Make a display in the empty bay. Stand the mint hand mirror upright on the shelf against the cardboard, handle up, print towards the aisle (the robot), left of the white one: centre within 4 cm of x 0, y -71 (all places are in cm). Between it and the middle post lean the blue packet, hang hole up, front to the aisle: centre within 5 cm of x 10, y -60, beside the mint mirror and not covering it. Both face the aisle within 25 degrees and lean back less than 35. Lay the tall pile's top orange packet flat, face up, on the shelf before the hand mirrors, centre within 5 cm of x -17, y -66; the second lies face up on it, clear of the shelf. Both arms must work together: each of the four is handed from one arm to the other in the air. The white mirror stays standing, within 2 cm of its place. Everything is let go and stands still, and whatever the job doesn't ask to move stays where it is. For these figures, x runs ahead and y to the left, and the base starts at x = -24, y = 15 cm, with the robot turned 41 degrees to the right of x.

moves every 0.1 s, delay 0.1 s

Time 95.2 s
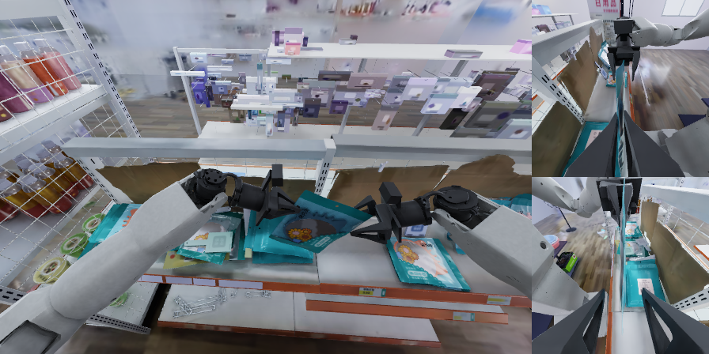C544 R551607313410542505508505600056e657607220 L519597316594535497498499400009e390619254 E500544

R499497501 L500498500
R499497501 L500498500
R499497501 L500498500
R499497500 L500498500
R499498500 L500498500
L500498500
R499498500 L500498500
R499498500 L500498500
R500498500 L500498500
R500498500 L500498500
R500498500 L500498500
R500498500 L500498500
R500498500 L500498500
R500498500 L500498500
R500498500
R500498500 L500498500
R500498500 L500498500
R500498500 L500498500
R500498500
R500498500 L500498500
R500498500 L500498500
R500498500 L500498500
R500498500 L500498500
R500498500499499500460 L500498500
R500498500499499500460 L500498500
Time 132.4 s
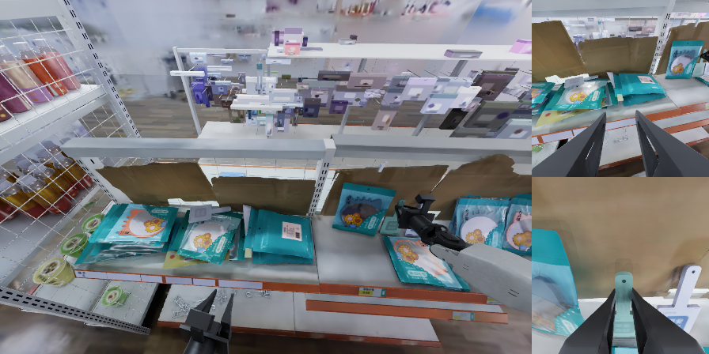C544 R630651361505537593600501494022e665591215 L473635280522527594597500477043e373597170 E500544

R499501505 L500498501
Re497505499 L500498500
Re498503498 L500498500
hold
L500498500
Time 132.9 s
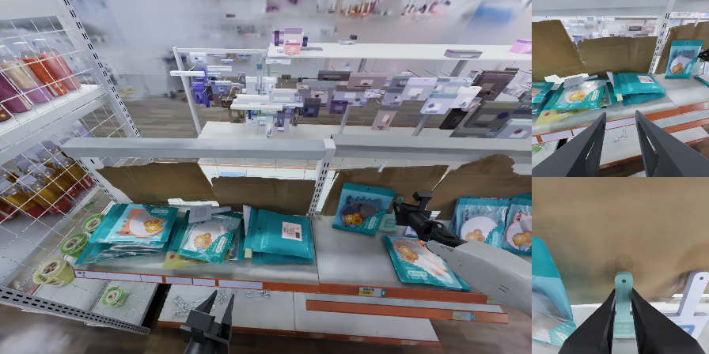C544 R630651363505537593600500495022e664596216 L473635280522527594597500477043e372597171 E500544

L500498500
L500498500
L500498500
L500498500
L500498500
hold
hold
hold
L500498500
hold
L500498500
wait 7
L500498500
hold
R500498500500501500529 L500498500
R500498500500501500529
R500498500500500500525 L500498500
R500497501500500500506
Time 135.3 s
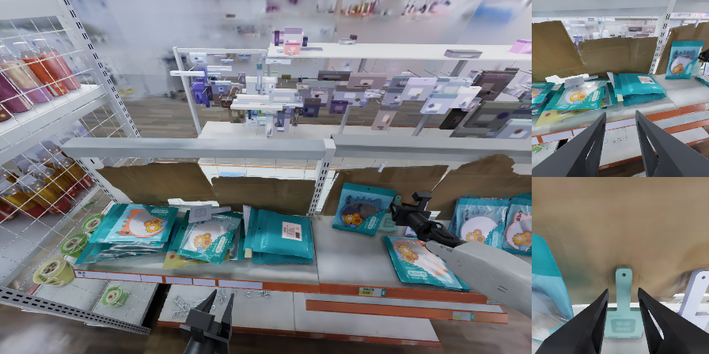C544 R630652363505537593600501495049e663596216 L473635280522527594597500477043e372597171 E500544

R501497501
R501497501
R500498500
R500498500
R500497500 L500498500
R500495495
R499493489
R498491476
R499486468
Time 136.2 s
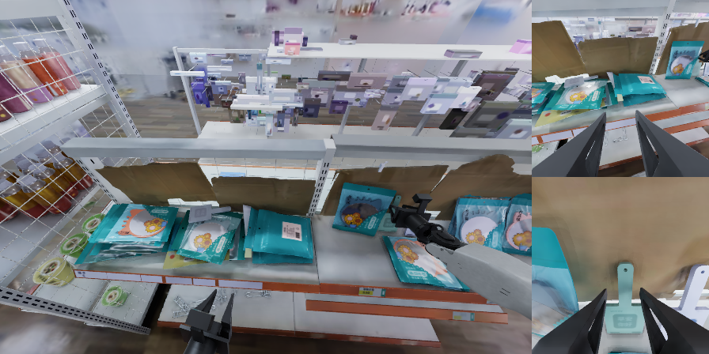C544 R629651359505537593600502494049e665591215 L473635280522527594597500477043e372597171 E500544

R502486466
R502491473
R503493476
R502492478
R501490478
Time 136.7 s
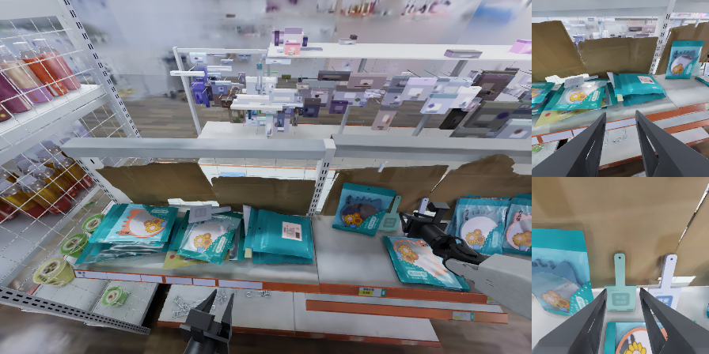C544 R630646346505536593600503494049e672570214 L473635280522527594597500477043e372597171 E500544

R503491478
R503491480
R502491479
R503488476
R503489483
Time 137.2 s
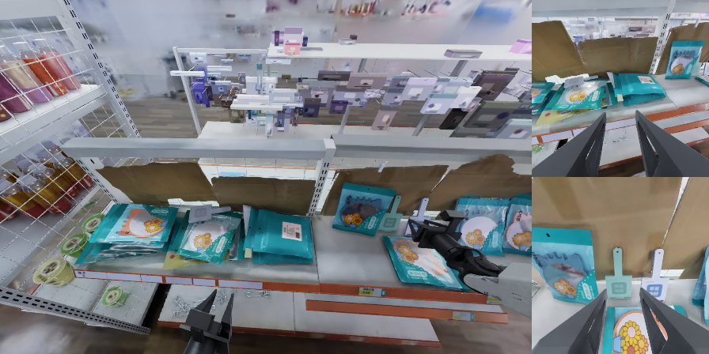C544 R632643335505537593600502494049e673547220 L473635280522527594597500477043e372597171 E500544

R505485477
R505480467
R505482462e491448505
R505480468e492456499
R502481485 L500498500
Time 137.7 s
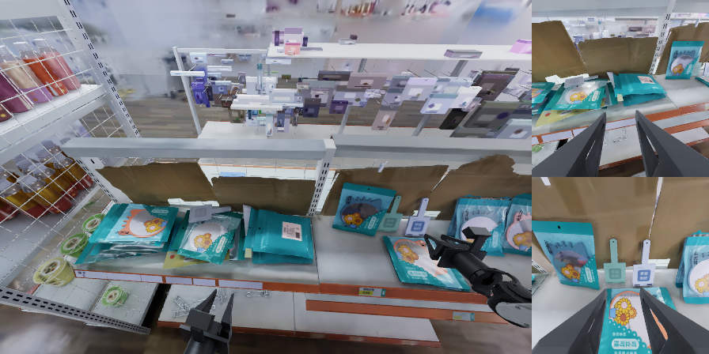C544 R635639319506539592600501493049e671529224 L473635280522527594597500477043e372597171 E500544

R500485494
R499492498
R499497497e501499493
R499498499e502501493 L500498500
R499496501
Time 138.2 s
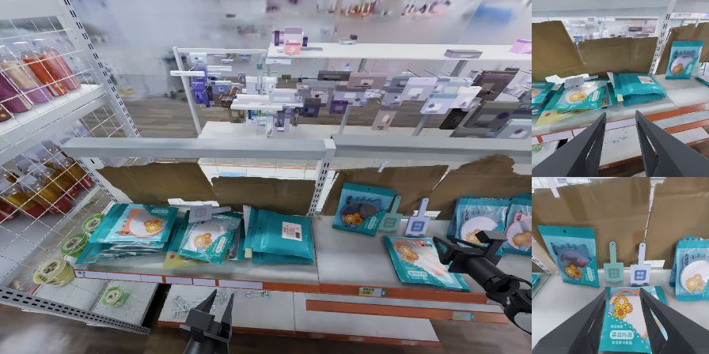C544 R636636317506538592600500493049e670524223 L473635280522527594597500477043e372597171 E500544

R497495503
R498498500 L500498500
R498498500 L500498500
L500498500
L500498500
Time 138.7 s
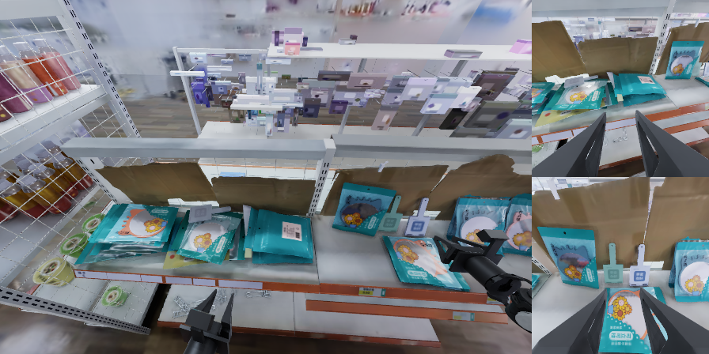C544 R636635318506537593600500494049e670523222 L473635280522527594597500477043e372597171 E500544

L500498500
L500498500
L500498500
L500498500
L500498500
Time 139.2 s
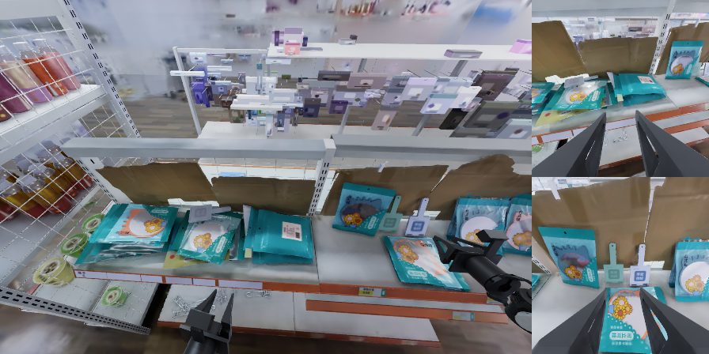C544 R636635318506537593600500494049e670524222 L473635280522527594597500477043e372597171 E500544

hold
L500498500
L500498500
hold
L500498500
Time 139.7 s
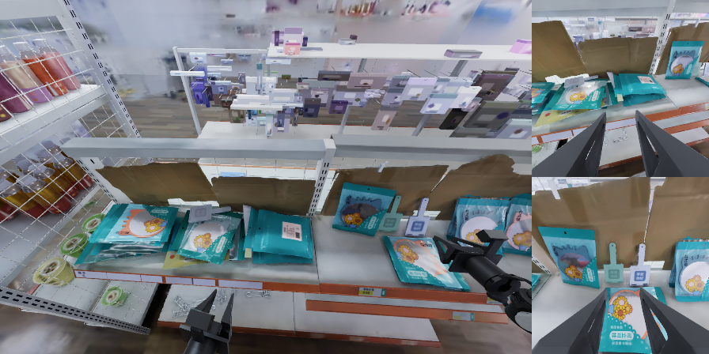C544 R636635318506537593600500494049e670524222 L473635280522527594597500477043e372597171 E500544

L500498500
hold
L500498500
L500498500
hold
L500498500
L500498500
hold
R501498500
hold
R500498500
R500498500
R501498500
L500498500
R500498500
R500498500 L500498500
done
